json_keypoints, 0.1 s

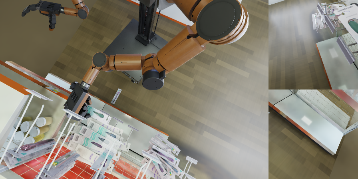R 483 -551 721, 70 13 -71, -14 99 5, 150, tips -94 -46 167, -185 -207 114, -161 -231 111, -37 -90 44, -19 -109 35. L 744 207 856, -8 46 -89, 82 53 20, 43, tips -92 74 149, -110 132 147, -74 136 149, -37 90 43, -18 109 35. Base. Head 24 29. Camera 590 439 1605, -14 -11 -98, -61 79 0
{"right": {"points": [399.2, -567.5, 805.3, 494.5, -635.4, 716.3, 470.8, -467.3, 725.0], "thumb": [-94.1, -45.9, 167.0], "index": [-184.6, -207.2, 114.4], "middle": [-161.0, -231.4, 110.9], "ring": [-37.1, -90.5, 43.5], "little": [-18.8, -108.9, 35.0]}, "left": {"points": [753.6, 152.1, 962.0, 770.5, 223.9, 862.1, 718.3, 190.4, 849.3], "thumb": [-91.9, 74.1, 148.6], "index": [-110.3, 132.0, 147.5], "middle": [-73.8, 135.6, 148.7], "ring": [-36.6, 90.4, 43.0], "little": [-18.3, 109.0, 35.3]}, "base": [0.0, 0.0, 0.000], "head": [0.422, 0.498]}

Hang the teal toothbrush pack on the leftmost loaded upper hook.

{"right": {"points": [399.2, -567.5, 805.3, 494.3, -635.5, 716.1, 470.9, -467.3, 725.0], "thumb": [-94.0, -45.6, 167.1], "index": [-184.3, -207.0, 114.8], "middle": [-160.8, -231.2, 111.1], "ring": [-37.2, -90.5, 43.4], "little": [-19.1, -109.1, 34.4]}, "left": {"points": [751.6, 150.8, 972.5, 768.6, 222.5, 872.8, 717.5, 190.0, 860.0], "thumb": [-92.1, 74.1, 148.7], "index": [-110.9, 132.4, 146.8], "middle": [-74.0, 135.9, 148.7], "ring": [-36.7, 90.6, 43.0], "little": [-18.4, 109.2, 35.4]}}
